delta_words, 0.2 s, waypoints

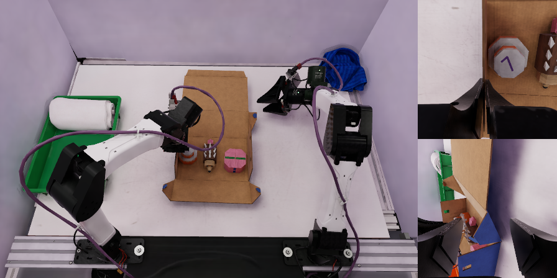R 196 867 678, -84 39 37, 45 89 8, 63. L -107 851 484, -4 87 50, 100 7 -4, 3. Camera 943, 0 85 52, 100 0 0

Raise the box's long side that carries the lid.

R right 5 down 20 away 45 tipaway 1 tipleft 2 open 1 L left 1 down 3 near 1 tipaway 0 close 3
